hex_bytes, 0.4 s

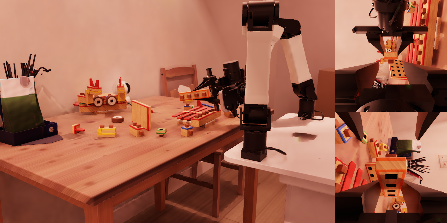R 106 198 1233, -93 21 -31, -23 -97 2, 31. L 173 183 1167, -61 15 78, 22 97 -1, 47. Camera 334, 0 21 98, 100 0 0

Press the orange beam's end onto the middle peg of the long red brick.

800800800800800800C9880C8038F87FF801801746
